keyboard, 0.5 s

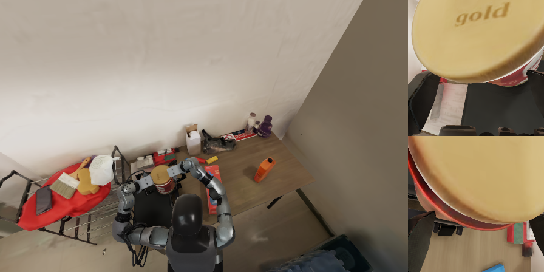R -170 845 450, -69 72 4, -39 -42 82, 82. L -269 846 402, 51 64 58, 40 42 -82, 82. Camera 1082, 1 75 66, 100 -1 0

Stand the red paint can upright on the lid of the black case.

R> a50 f3 s19 q2 L> a48 f3 s21 q2
